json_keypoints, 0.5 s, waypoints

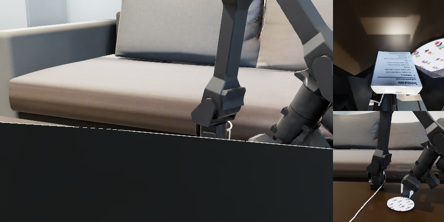R 77 131 25, -18 -42 -89, 93 -38 -1, 56. Camera 862 225 351, -90 -35 -27, -36 93 0
{"arm": {"points": [98.7, 180.7, 132.1, 42.2, 144.9, 25.5, 112.5, 116.3, 24.8]}}

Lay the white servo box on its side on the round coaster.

{"arm": {"points": [217.7, 129.2, 131.5, 163.1, 91.8, 24.9, 231.4, 64.6, 24.8]}}
